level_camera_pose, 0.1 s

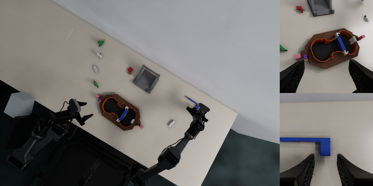R 402 1275 -15, 28 87 40, 83 0 -56, 39. L -319 1062 -12, 65 73 22, 54 -25 -80, 80. Camera 1314, -1 100 8, 100 1 0
R601819246528587540583500444039 L420765247565573522554475420080

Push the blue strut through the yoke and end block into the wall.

R601819247528587541583500444039
